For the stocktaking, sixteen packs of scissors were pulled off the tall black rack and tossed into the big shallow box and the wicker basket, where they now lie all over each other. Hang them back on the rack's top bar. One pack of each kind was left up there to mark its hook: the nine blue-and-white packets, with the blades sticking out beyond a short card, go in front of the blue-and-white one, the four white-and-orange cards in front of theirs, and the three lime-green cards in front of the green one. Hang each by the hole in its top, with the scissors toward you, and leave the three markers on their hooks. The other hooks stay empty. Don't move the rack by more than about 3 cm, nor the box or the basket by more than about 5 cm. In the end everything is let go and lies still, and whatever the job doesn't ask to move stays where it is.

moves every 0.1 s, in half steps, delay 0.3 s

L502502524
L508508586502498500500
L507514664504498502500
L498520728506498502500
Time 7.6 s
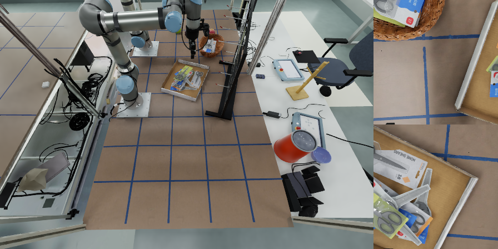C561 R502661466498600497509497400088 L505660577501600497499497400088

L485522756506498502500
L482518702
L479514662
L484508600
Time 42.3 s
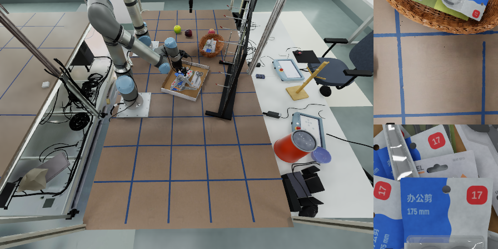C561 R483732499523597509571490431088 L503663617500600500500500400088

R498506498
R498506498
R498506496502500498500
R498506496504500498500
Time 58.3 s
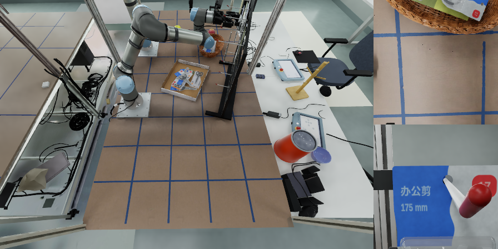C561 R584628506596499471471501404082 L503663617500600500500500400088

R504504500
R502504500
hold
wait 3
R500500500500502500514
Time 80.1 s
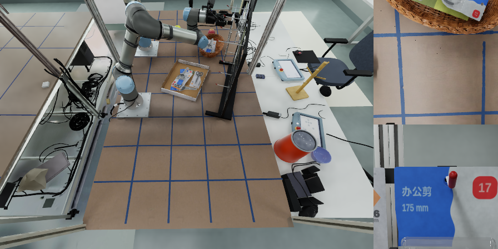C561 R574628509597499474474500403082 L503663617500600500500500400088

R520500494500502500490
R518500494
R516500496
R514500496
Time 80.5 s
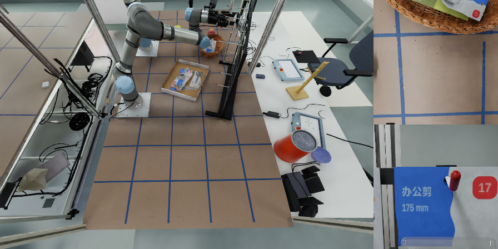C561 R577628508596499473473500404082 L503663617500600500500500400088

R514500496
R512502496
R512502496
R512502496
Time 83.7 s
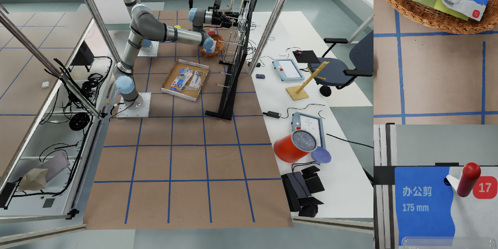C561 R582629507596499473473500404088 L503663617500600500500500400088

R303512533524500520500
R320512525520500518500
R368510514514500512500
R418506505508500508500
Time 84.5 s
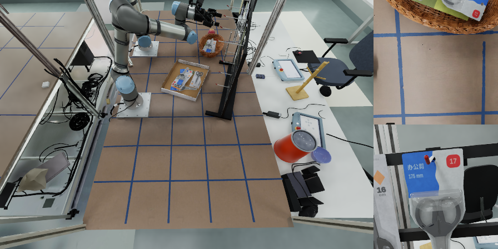C561 R552631512596513474472509404088 L503663617500600500500500400088

hold
hold
hold
hold
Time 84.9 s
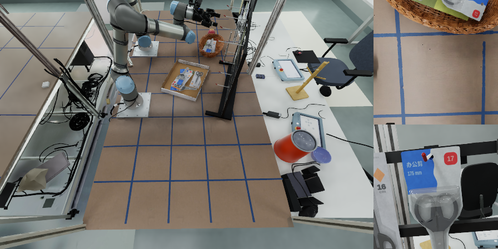C561 R551631513596513474472510404088 L503663617500600500500500400088

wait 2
R502502502504500504500
R502506504508498508500
R500510506514496512500
R496514508520494518500
R490522510524492524500
R482532510531492529500
R470544509537494537500
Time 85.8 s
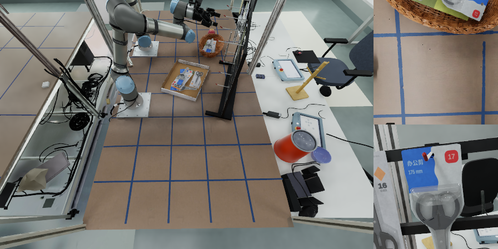C561 R551632513595517475473512405088 L503663617500600500500500400088

R456554507543496543500
R440566501547500549500
R420576497551506555500
R400586492553512559500
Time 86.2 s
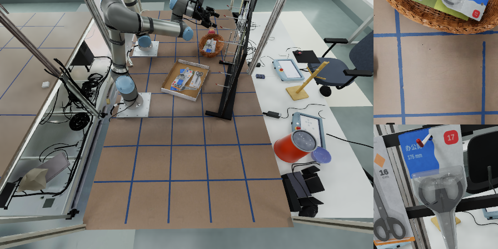C561 R549635515593532482474521406088 L503663617500600500500500400088

R378592484553520565500
R358596479553526567500
R340596475553534569500
R323594469551540571500
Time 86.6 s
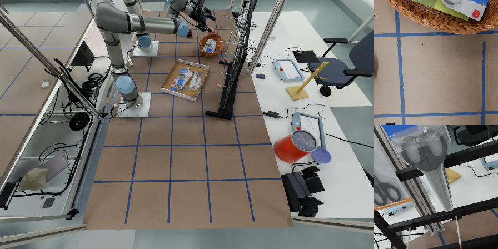C561 R540644514583555489466534412088 L503663617500600500500500400088

R309590467547544571500
R301584465543548569500
R299576466537550567500
R303566465531550563500
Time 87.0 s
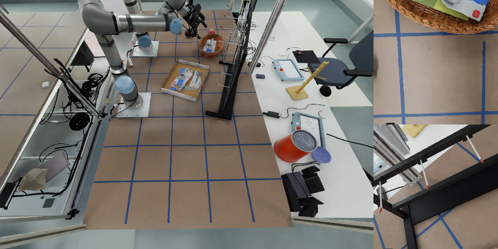C561 R521655511562578494444539427088 L503663617500600500500500400088

R313556467527550560500
R329544471521546554500
R352536477517542546500
R378526480513534538500
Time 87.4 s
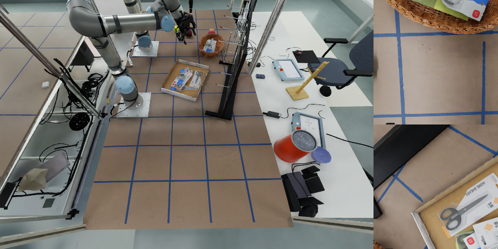C561 R498664507537593497421530446088 L503663617500600500500500400088

R410520486508526526500
R442512491506516518500
R466508495502510510500
R482506496502504506500
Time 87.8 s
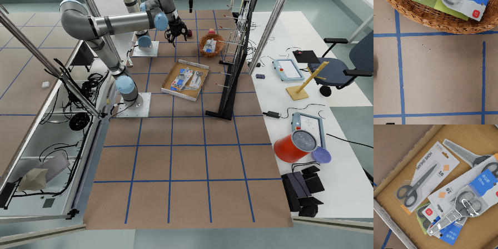C561 R481668504519598499409518462088 L503663617500600500500500400088

R492504498
R496504498
R498504500
R498502500
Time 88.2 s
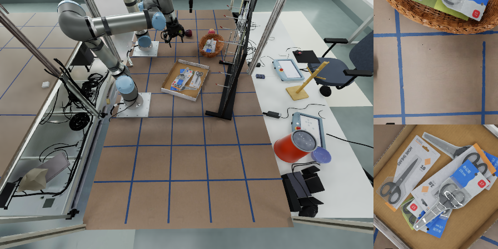C561 R477668504516599500407515465088 L503663617500600500500500400088

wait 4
R504510500500504500500
R516540504502512500500
R532582507504526500500
R546634509506540502500
R552684507508556504500
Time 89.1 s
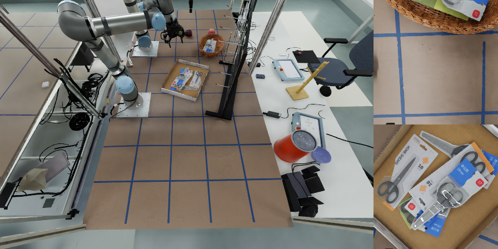C561 R477669504515599500407514466088 L503663617500600500500500400088

R550724503510568504500
R538752495512578506500
R524700494508562504500
R508704486510564504500
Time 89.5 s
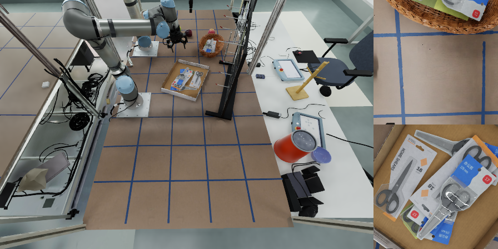C561 R482686505514599500402514484088 L503663617500600500500500400088

R494702480508566504500
R480704474510568504500
R467694471510568504500
R463666471508560504500
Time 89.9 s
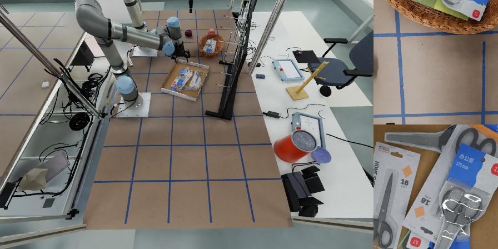C561 R485712504512599501401512512088 L503663617500600500500500400088

R466624477506546504500
R476582484504530502500
R484548490502518502500
R492524494502508500500
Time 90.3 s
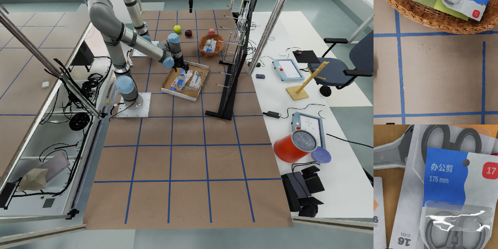C561 R481735500511599501408510538088 L503663617500600500500500400088

R496512498
R500506498
hold
hold
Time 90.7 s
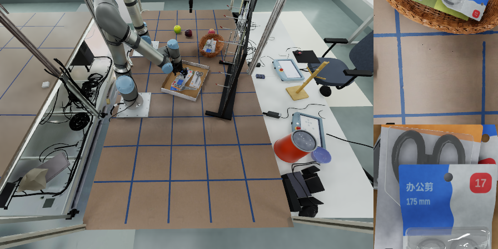C561 R479740499510599501411509545088 L503663617500600500500500400088

hold
hold
hold
hold
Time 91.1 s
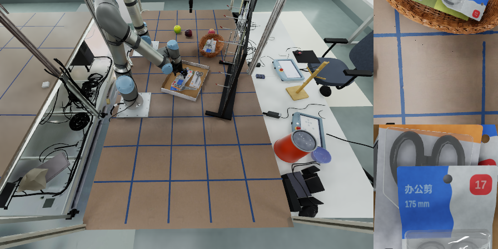C561 R479741499511599502411509545088 L503663617500600500500500400088

R500502500496500500500
R500504500492500500500
R500508500490500498500
R500508502488500498500
R500508500488500498500
R500508500492500498500
R500508500
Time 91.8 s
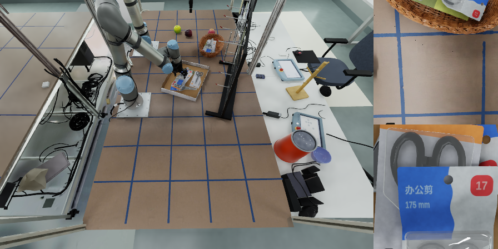C561 R479741499511599499411510545088 L503663617500600500500500400088

R500508500
R502508502
R502508502
R502508500
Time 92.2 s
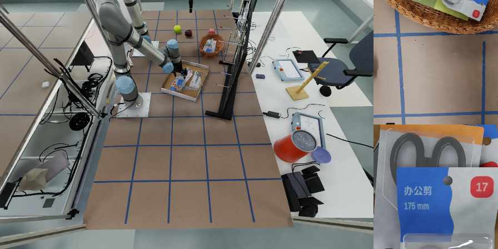C561 R479742499511599495411512544088 L503663617500600500500500400088

R502508500
R502508500
R500508500
R500508500
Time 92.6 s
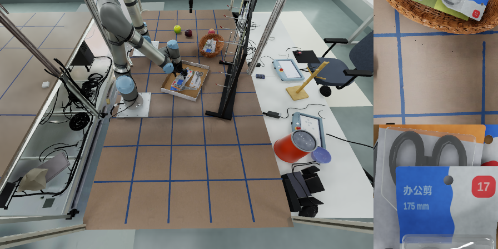C561 R480743499512599495411512544088 L503663617500600500500500400088

R500506498
R500504498
hold
hold
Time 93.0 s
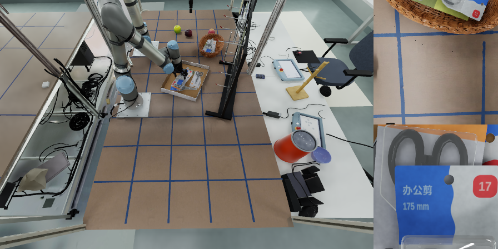C561 R480744499512599495411513544088 L503663617500600500500500400088

hold
R500502500498500500460
R500500500498500500460
R500500500498500500460
hold
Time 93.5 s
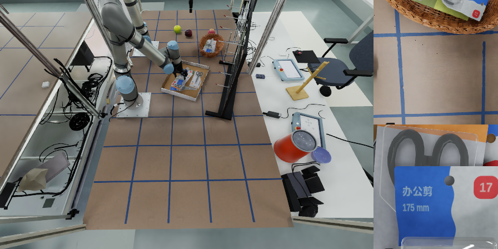C561 R480745499512599495411513544088 L503663617500600500500500400088

R500488502500500500460
R500480502500500500460
R500460502500500500460
R500444502
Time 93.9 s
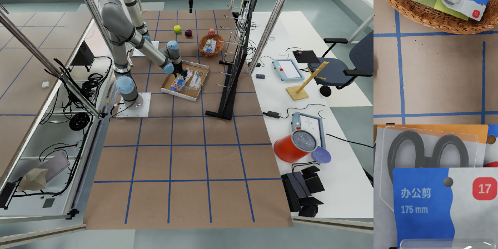C561 R480745499511599494411513544082 L503663617500600500500500400088

R500432500
R500424500
R500420500
R502418500
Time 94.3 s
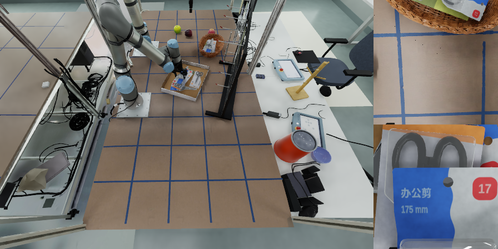C561 R480740499511599494411513544082 L503663617500600500500500400088

R502416500
R502416500
R500436500
R500456500
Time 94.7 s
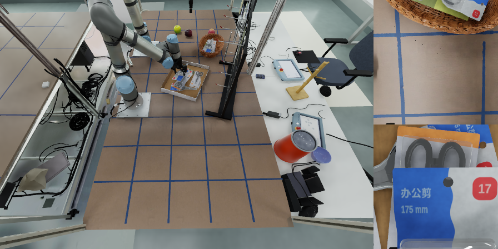C561 R480731499511599494411513544082 L503663617500600500500500400088

R500474500
R500486500
R500492500
R500496500
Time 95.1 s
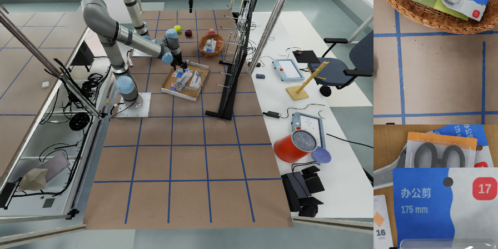C561 R480724499511599494411513544082 L503663617500600500500500400088

hold
hold
hold
hold
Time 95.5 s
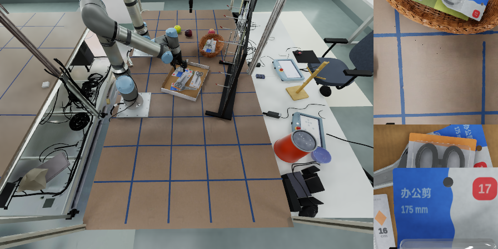C561 R480723499511599494411513544082 L503663617500600500500500400088

R504500502
R510498502500496496490
R522492504498490494490
R538484507498482490490
R556476511496474484490
R572466515494466480490
R586456518490460474490
R600448522487454470490
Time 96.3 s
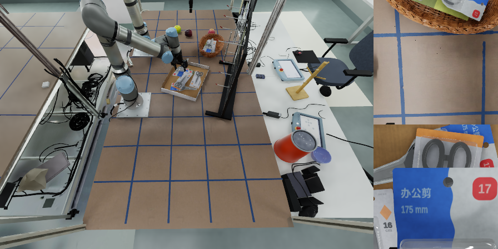C561 R483721499515599495410516540082 L503663617500600500500500400088

R612438526483448466490
R621428528479444464490
R629418532475440460490
R635406534471438458490
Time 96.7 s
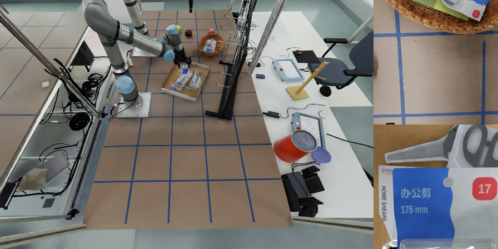C561 R494716502527596494407527523082 L503663617500600500500500400088

R639396534467436455490
R641388536461436453490
R639378536457436451490
R637372536451438449490
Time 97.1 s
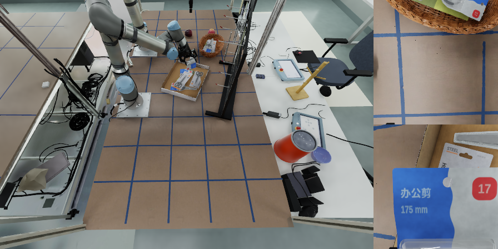C561 R509706506544590494410543496082 L503663617500600500500500400088

R631364534447442449490
R625358532443444449490
R617354530441450449490
R607352528437454449490
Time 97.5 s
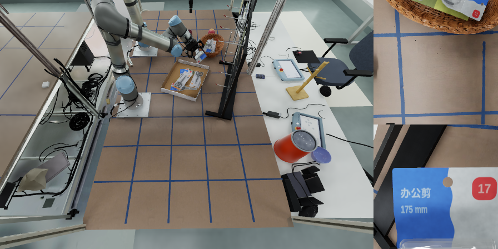C561 R526691510563577493426557464082 L503663617500600500500500400088

R598352526435458449490
R586352522435464451490
R576354519433470453490
R564358515435476455490
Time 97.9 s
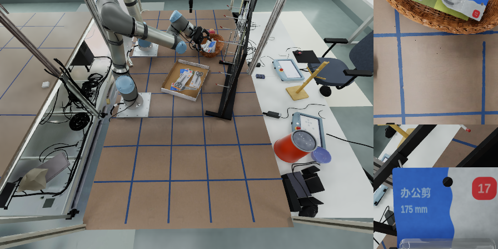C561 R540673513580560491449558436082 L503663617500600500500500400088

R554364511435482457490
R544370509437486459490
R536378505439490463490
R528388504441494465490
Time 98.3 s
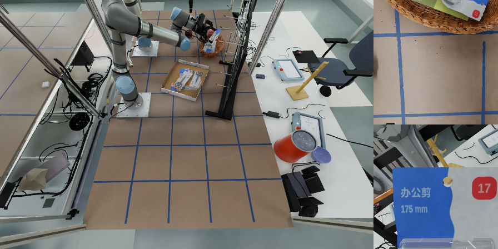C561 R549656516591540489469546417082 L503663617500600500500500400088

R520396500445498469490
R512406498449502471490
R508418496454504475490
R504428496458506479490
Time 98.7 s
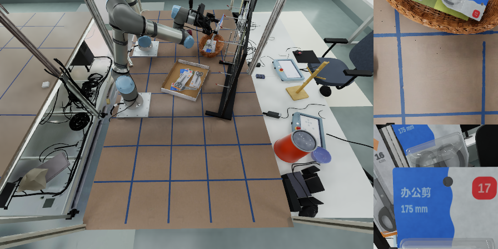C561 R553641516596522485479528406082 L503663617500600500500500400088

R500438496464506483490
R498448496468508485490
R498458496474506488490
R498468496480506490490
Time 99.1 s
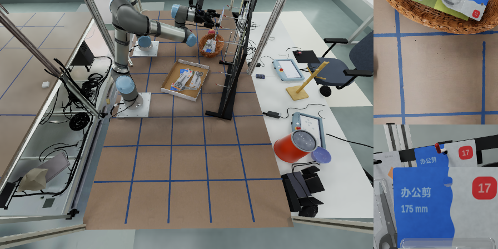C561 R554631516598508481480512403082 L503663617500600500500500400088

R498480498486504494490
R498488500492502496490
R498494500
hold
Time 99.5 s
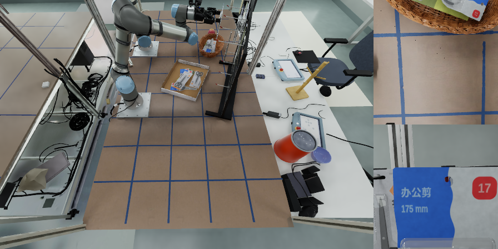C561 R554626515597501478478502403082 L503663617500600500500500400088

hold
hold
hold
R510506498
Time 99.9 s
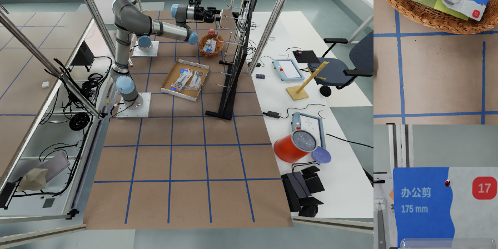C561 R554625515597500477477501403082 L503663617500600500500500400088

R522510496
R530508491
R536506489
R534504489
R532504489
R528506492
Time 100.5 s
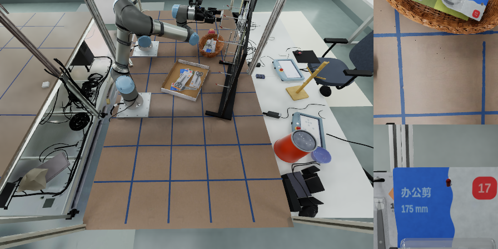C561 R556626515597500477477501403082 L503663617500600500500500400088

R526508492
R526510492
R524512492
R526508492
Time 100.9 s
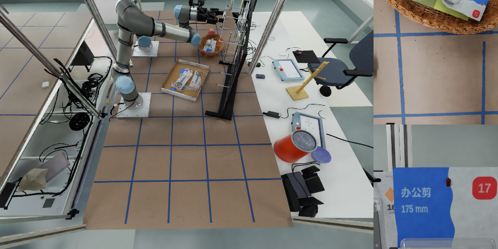C561 R560627514597500477477501403082 L503663617500600500500500400088

R526506492500502498490
R532502489
R536502487500506498490
R542502485500506500490
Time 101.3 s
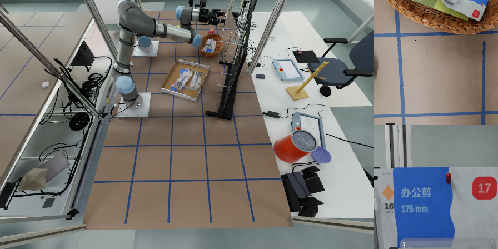C561 R562628513597500477477501403082 L503663617500600500500500400088

R542502485500508500490
R542502485500508500490
R540502485500506500490
R538502487
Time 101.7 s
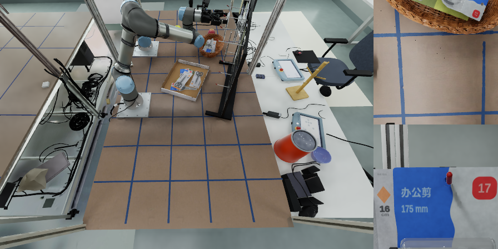C561 R567628512597499475475501403082 L503663617500600500500500400088

R534502487500504500490
R530502487500504500490
R528502490
R524502492500504500490
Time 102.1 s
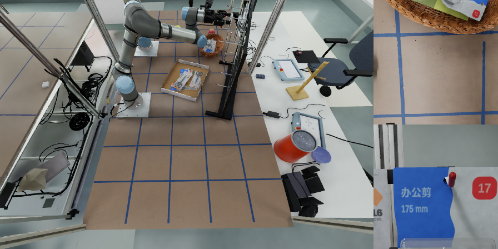C561 R571628510596499473473501404082 L503663617500600500500500400088

R522500492
R520500492
R518500492
R516502494
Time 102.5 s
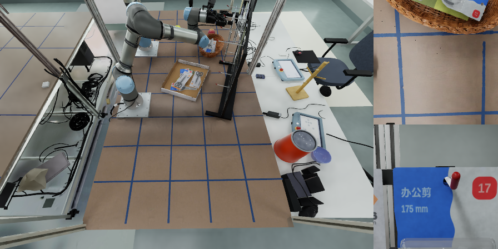C561 R574628509596499472472501404082 L503663617500600500500500400088

R516502494
R514502496
R514502496
R512500496
